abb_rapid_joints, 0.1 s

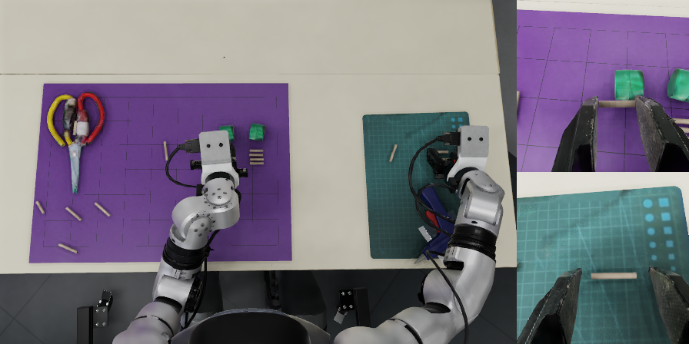R joints -40 -61 19 48 47 37 27, 340 -382 26, 64 -1 -77, -2 -100 0, 49. L joints -35 -2 -10 -14 -51 69 66, 346 57 62, 75 7 -65, 8 -100 -1, 25. Camera 149 1 864, 18 -2 -98, -1 -100 2
T_ROB_R: MoveAbsJ [-39.6,-61.1,18.8,47.6,46.6,37.5,27.4], vmax, fine, tool0;
T_ROB_R: g_MoveTo 48.7;
T_ROB_L: MoveAbsJ [-35.2,-2.4,-9.6,-13.7,-51.3,69.4,66.2], vmax, fine, tool0;
T_ROB_L: g_MoveTo 25.4;

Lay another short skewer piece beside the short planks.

T_ROB_R: g_MoveTo 49.5;
T_ROB_L: MoveAbsJ [-29.4,-2.4,-19.3,-17.9,-47.7,64.5,63.2], vmax, fine, tool0;
T_ROB_L: g_MoveTo 13.4;
